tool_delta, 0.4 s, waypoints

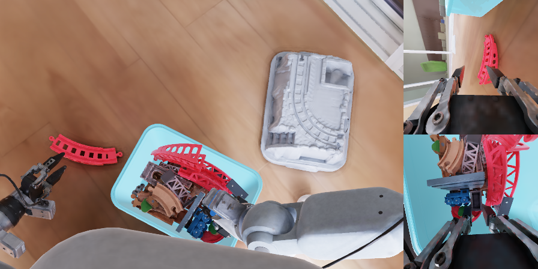R 39 1115 99, -26 94 19, 56 -1 83, 23. L -340 1102 216, 51 45 73, -15 89 -44, 52. Camera 1203, 0 97 25, 100 0 0

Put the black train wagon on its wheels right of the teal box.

R508503475500500500477 L505460472500500500499
